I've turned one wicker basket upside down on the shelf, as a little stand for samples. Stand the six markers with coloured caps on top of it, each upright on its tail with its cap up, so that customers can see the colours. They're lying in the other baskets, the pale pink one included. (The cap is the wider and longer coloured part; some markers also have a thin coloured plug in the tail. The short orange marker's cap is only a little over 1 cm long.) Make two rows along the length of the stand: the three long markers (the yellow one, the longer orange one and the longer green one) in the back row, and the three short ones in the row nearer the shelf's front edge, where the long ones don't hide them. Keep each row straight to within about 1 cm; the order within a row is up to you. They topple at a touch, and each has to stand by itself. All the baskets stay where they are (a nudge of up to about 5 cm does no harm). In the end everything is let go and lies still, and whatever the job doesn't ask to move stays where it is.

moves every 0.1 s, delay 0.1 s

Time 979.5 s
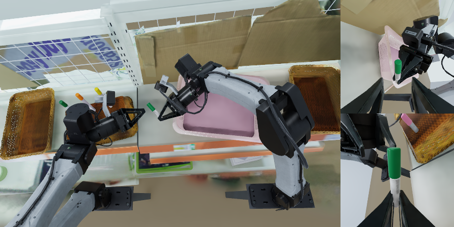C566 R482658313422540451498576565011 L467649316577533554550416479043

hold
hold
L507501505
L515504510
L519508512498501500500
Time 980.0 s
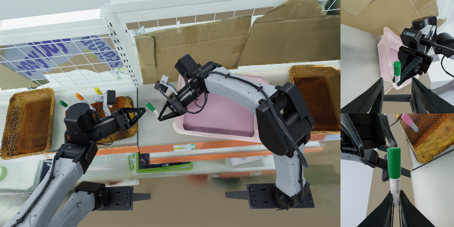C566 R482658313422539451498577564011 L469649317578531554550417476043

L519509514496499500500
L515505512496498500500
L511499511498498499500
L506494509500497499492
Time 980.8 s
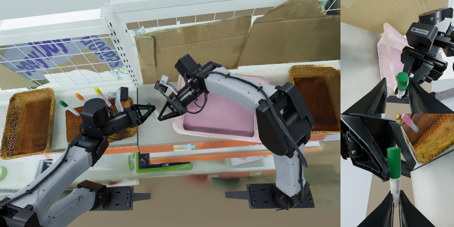C566 R481658313422539451498577564011 L475653321578534553551417478033

L502494503500499498495
L502495503499499499494
L501497502
L501498501500500500480
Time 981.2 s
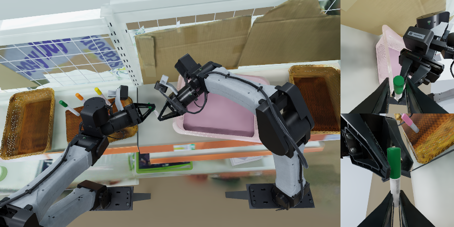C566 R481658313422539451498577564011 L476652322578533553551416478025

L500501500500500500481
L500501499500500500493
L501501499500500500494
R500501500501500499523 L501501499500500500494
R500501500501500499523
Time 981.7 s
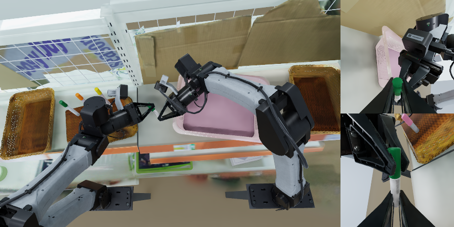C566 R481658313422539451498577564014 L476651323578533554551416479013

R500501500501500500516
hold
hold
L499502500
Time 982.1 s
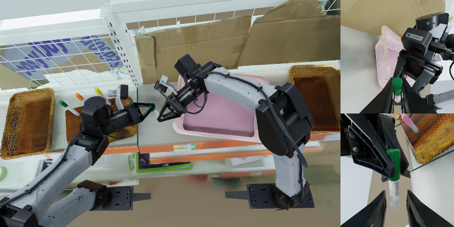C566 R481658313422539451498576565033 L476651323578533554550416479013

R505498503 L494500497
R509496505 L489498493
R516490510 L479494486502500503490
R520484515 L470490483505500505490
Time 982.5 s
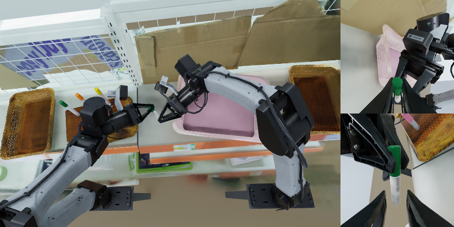C566 R483657312424540449499578563033 L473651321576536554552416482013

R520476519504500503500 L466488481510500508490
R516469518505500504500 L466488481513501510490
R509466512505499505500 L465488482515501512490
R505465508505499505500 L464487484516501514490
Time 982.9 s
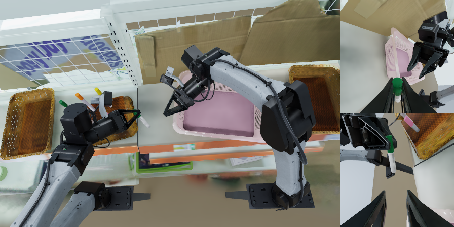C566 R488650315424541449500578562033 L463649315571539558559421482013

R503469507504500504500 L463485486517501515490
R503473507502500503500 L463480489519502515490
R503478506 L464478492521503516490
R503484506502501503500 L465479492521504517490
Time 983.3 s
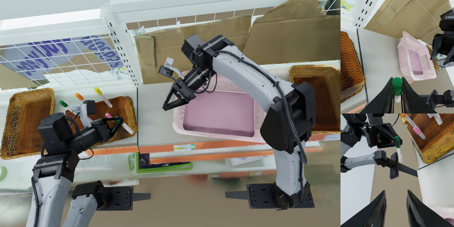C566 R488640316424541449498577564033 L449648310561545566570432481013

R503492506 L464481493521504518490
R504495505 L464482495522504519490
R504495504 L463483498522505520490
R504495504 L463485500521505520490
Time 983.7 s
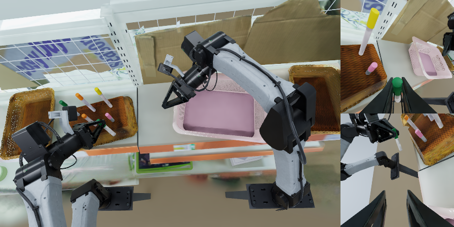C566 R487638316424541450498576565033 L434646307550546573581446478013

R504495504 L463486503521505520490
R504495504 L463486504521504521490
R504495504 L463487506521503521490
R503495502 L462489508520502520490
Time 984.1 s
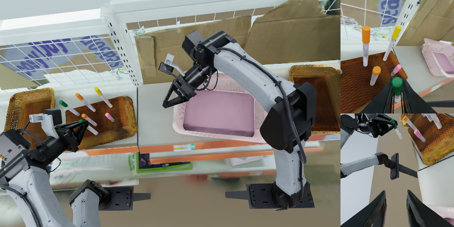C566 R488638317423541451499576565033 L419645307539544581591468474013

R501495501 L462491510518502519490
R500496499 L463492511517501518490
R500497499 L476491507513502513490
R500498499 L483498505511501509490
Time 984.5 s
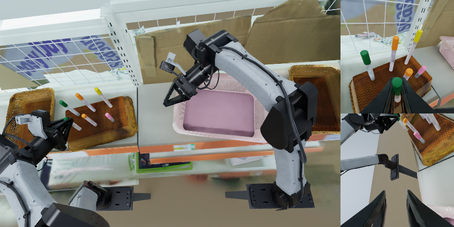C566 R488637318423540451498576565033 L407646310530541586595486473013

R500498499 L485503506510501508490
L487510504508500504490
L497519499503501499490
L502519497502501497490
